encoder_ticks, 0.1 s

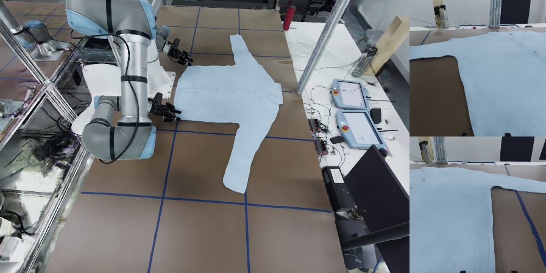R joints -20 -96 114 -101 16 129, 208 -309 35, 88 7 -47, 8 -100 -1, 44. L joints 15 -96 -103 -109 -17 -97, 224 220 36, 87 -15 -47, -17 -99 0, 44. Camera 418 -1128 993, -4 58 -82, 100 7 0
1823,957,3340,896,2235,3521,44,2221,958,872,807,1860,946,44

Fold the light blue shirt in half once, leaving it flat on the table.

1834,953,3329,947,2236,3481,44,2211,953,883,775,1853,974,44
